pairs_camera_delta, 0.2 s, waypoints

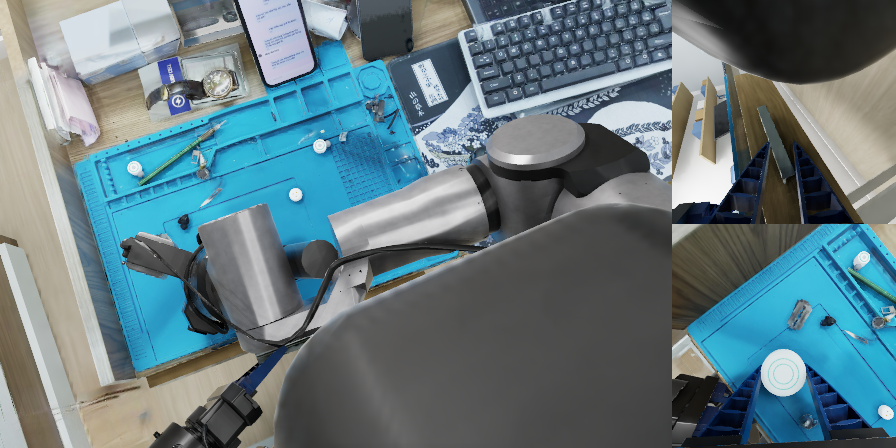R -159 72 850, -34 8 94, 27 -94 18, 51. L -84 180 921, 63 -62 46, -35 30 89, 27. Camera 884, 0 -18 -98

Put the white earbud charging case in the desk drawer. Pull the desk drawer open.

R: position x=-2 y=-3 z=-10 rotation rx=+0.4 ry=-0.6 rz=+0.3 grip=-41 | L: position x=+25 y=+65 z=-12 rotation rx=-0.1 ry=+0.4 rz=-0.1 grip=-27
